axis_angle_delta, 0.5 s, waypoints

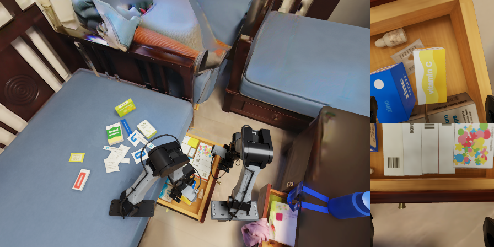R 273 -209 -96, 11 32 -94, 94 -34 -1, 97. L 104 -1 -154, -20 -24 -95, -82 57 3, 97. Camera -109 -32 979, 50 3 -86, 2 -100 -2

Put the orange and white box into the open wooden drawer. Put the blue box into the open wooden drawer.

done
